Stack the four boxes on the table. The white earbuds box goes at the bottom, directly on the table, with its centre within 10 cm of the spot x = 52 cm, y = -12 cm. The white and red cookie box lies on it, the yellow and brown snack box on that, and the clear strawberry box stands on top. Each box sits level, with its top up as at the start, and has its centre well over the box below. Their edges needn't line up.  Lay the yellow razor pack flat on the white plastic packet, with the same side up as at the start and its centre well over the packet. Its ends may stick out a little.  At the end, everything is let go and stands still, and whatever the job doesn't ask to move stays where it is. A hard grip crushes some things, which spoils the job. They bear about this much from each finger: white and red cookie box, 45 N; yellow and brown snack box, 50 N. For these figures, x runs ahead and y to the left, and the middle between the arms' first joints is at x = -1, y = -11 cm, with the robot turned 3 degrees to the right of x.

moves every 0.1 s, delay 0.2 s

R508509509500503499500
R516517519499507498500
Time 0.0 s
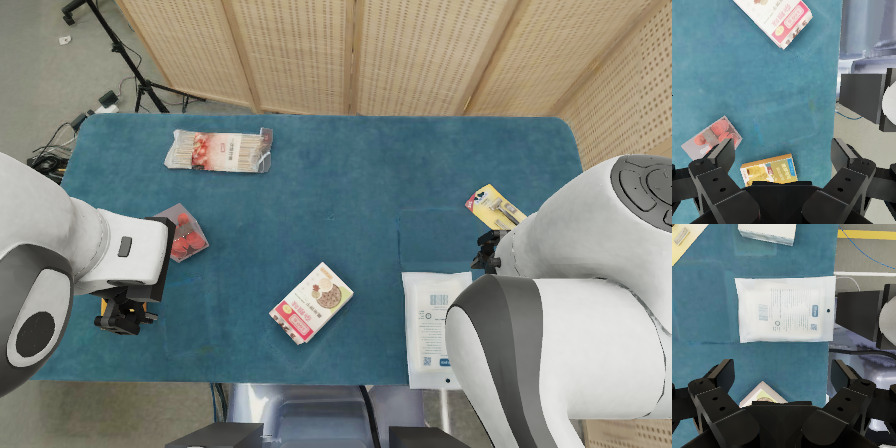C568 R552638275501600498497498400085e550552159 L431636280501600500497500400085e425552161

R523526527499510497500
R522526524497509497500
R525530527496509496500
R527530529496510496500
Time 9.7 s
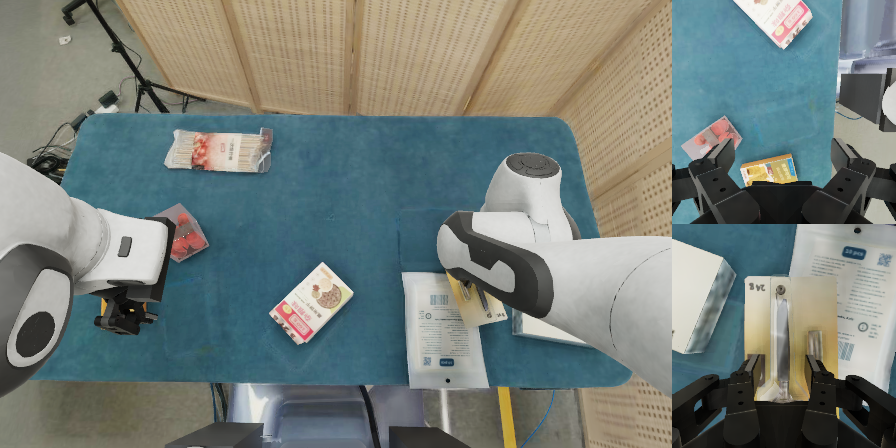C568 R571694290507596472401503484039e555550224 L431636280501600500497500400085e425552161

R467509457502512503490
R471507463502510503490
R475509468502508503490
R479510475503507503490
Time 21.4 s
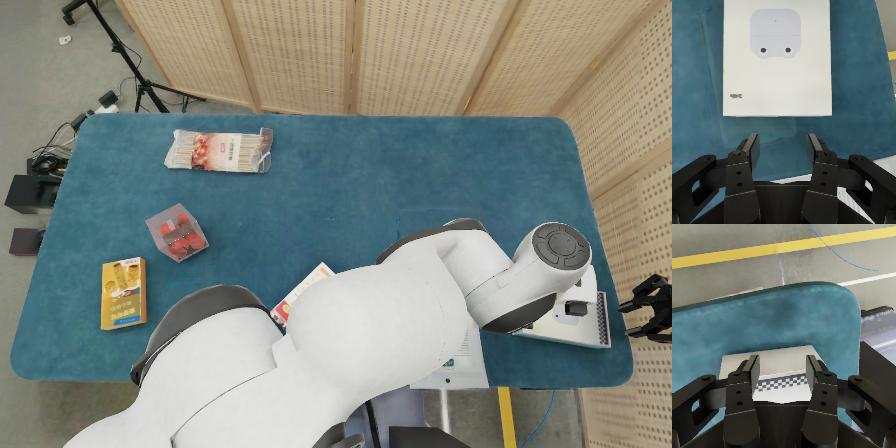C568 R650696272472594483483477404042e586564234 L592693282526596494482499402042e479583243

R502494503 L502506503
R502494503 L502506503
R502494503 L502506503
R502494503 L502506503
R503495503 L502506503
R503497502 L503506502
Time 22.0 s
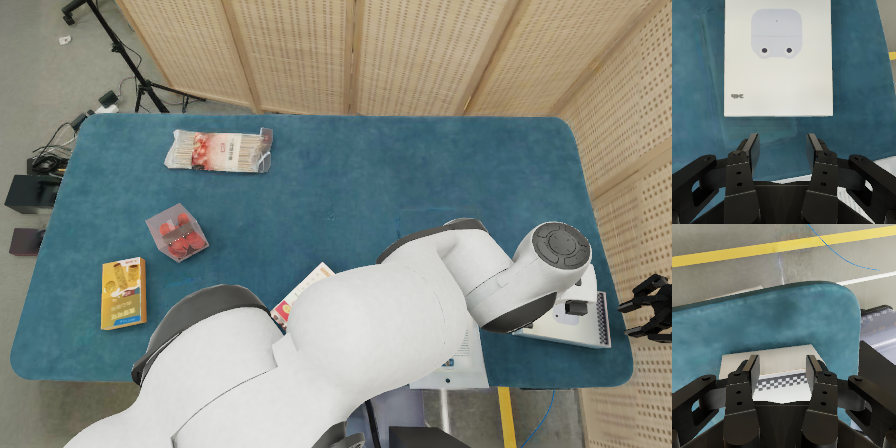C568 R650695273471594482483477404042e586564235 L592694282525597495482499402042e479583243

L503504502
L502503501
hold
hold
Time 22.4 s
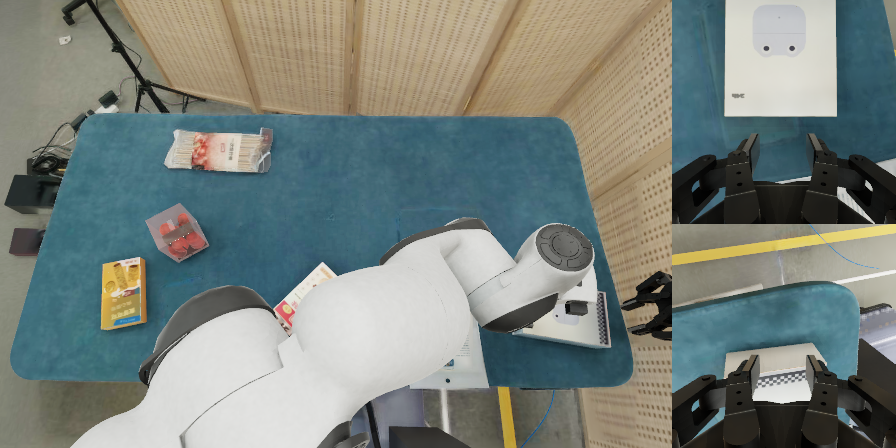C568 R651695273470594482483477404042e586564235 L593695283525597495483499402042e480584243

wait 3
R499512503 L500512503
R499524506 L501524506
R499529506 L502529506
R500531506 L504529504
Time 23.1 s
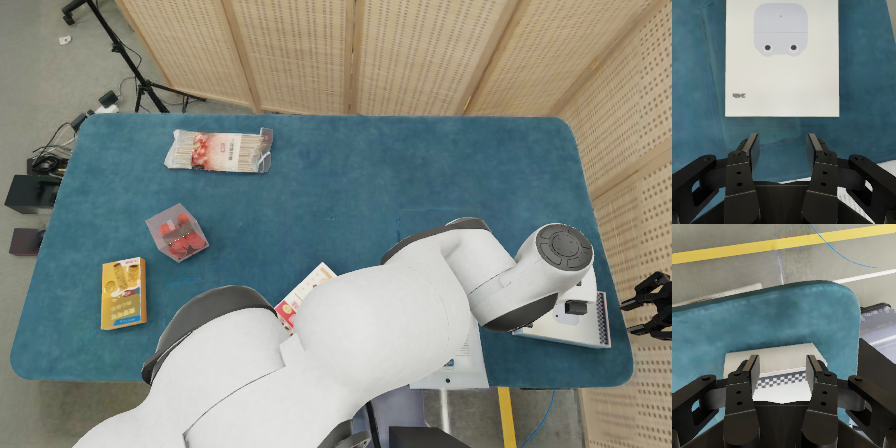C568 R650697273469593481484476404042e587566236 L592698284523597495483499401042e481586244

R502528505 L507525503
R502523504 L508520502501500497500
R499516504 L511512501501500497500
R495510505 L514507500501501497500
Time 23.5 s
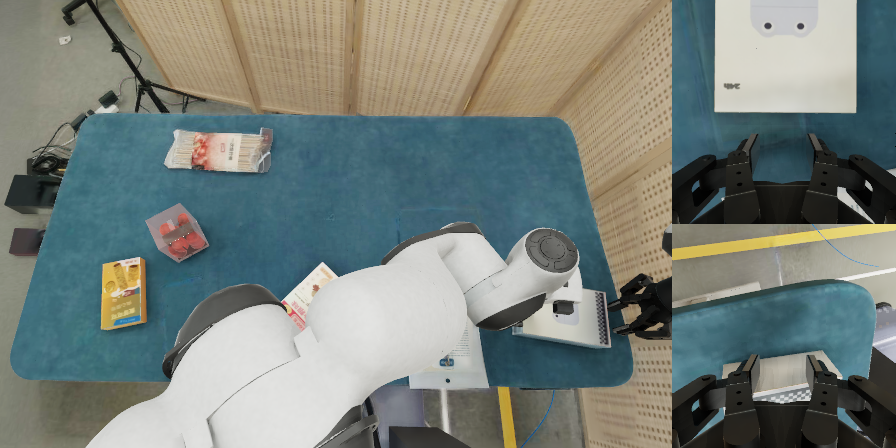C568 R649705274469593480484474405042e589569239 L592705284523597495483498401042e482590245

R489505506 L518501499501501497500
R484502506502501499500 L521497498501500496500
R479502505501501501500 L523495497501500495500
R473502504501501502500 L524494496501500494500
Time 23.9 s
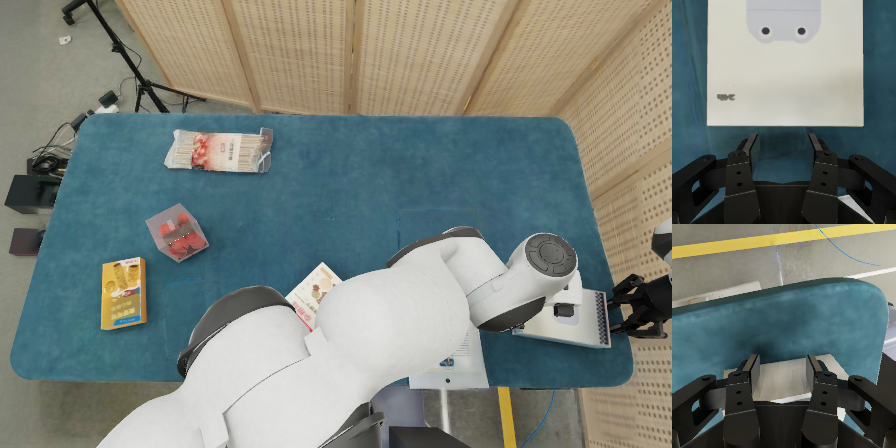C568 R647707275468593480485474405042e590570240 L596707283524597495483499402042e484593245

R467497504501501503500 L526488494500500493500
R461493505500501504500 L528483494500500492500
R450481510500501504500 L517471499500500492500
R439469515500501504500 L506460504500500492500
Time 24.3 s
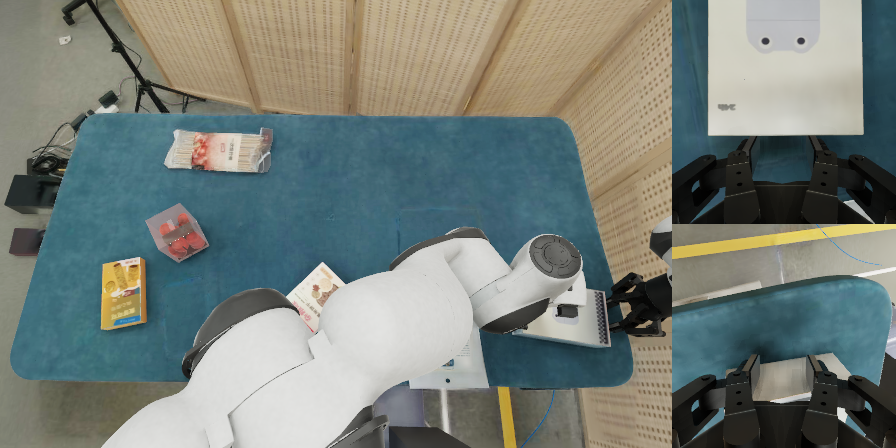C568 R647707275469593480484474405042e589570240 L596707283524597495483499401042e484593245

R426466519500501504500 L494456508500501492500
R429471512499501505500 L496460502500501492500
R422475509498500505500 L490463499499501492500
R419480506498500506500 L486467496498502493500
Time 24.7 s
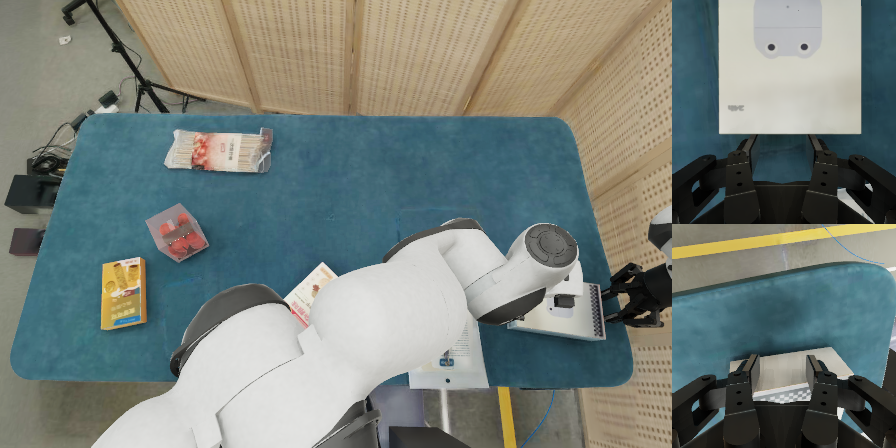C568 R642700283470594483483477404042e585566238 L590701291524597497484501401042e481589246

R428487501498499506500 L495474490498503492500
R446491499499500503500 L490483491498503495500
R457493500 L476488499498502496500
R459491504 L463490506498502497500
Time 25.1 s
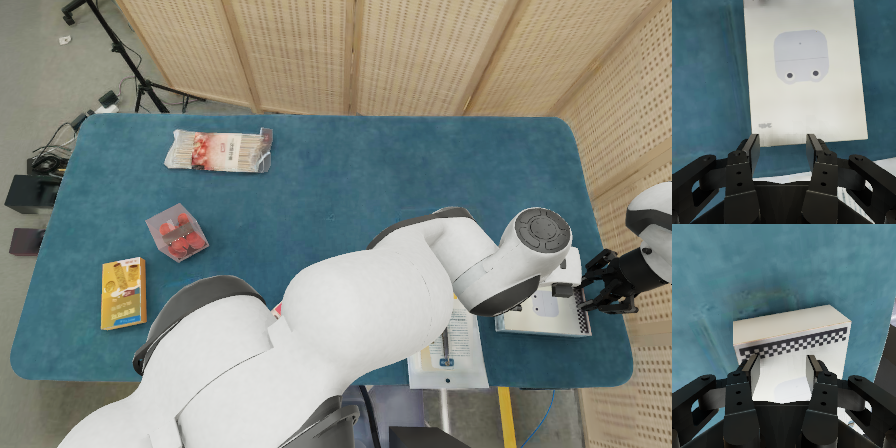C568 R625696286465592480486473405042e580562236 L590694291528596497484502401042e477584247

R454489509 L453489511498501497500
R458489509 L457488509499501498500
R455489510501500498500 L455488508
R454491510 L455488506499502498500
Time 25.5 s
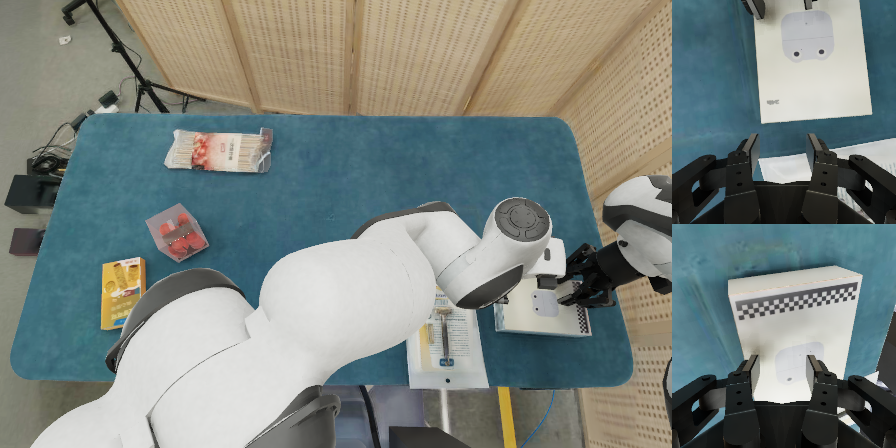C568 R615695290464591479485472405042e576560236 L581694296528596497484501401042e472581248

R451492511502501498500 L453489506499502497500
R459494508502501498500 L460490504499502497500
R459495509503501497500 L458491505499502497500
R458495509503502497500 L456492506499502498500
